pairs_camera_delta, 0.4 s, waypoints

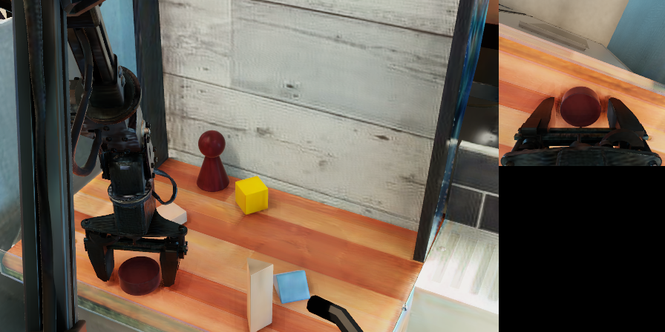R -110 101 724, 0 81 59, -99 -7 9, 56. Camera 513, 0 -82 -57

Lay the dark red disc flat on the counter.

position x=+0 y=+1 z=+0 rotation rx=-0.1 ry=+0.0 rz=+0.0 grip=-42
